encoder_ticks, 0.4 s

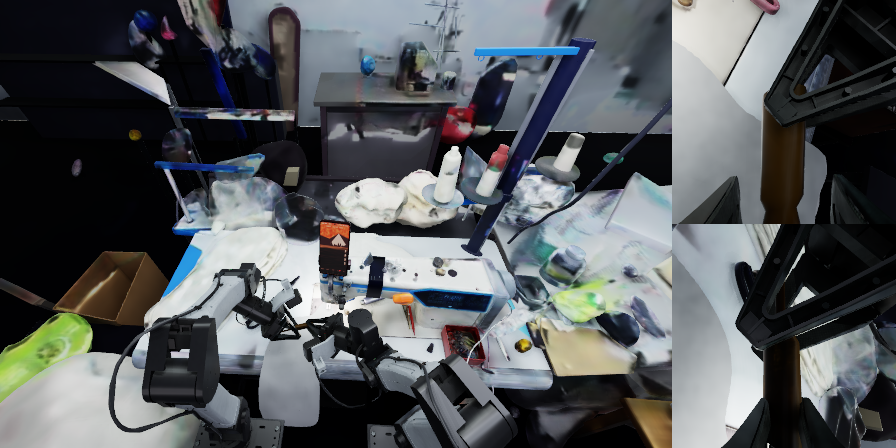R joints 35 78 17 40 -27 -80, 240 51 114, 42 85 -31, 43 11 90, 16. L joints 2 90 56 -66 47 63, 229 95 110, -9 -73 -68, -82 -33 46, 44. Camera -120 -37 882, 70 4 -71, 5 -100 0
2446,2932,2244,2505,1736,1138,16,2070,3067,2687,1298,2579,2770,44

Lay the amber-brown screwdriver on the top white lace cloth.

2446,2932,2244,2505,1736,1138,10,2067,3049,2690,1311,2576,2757,38
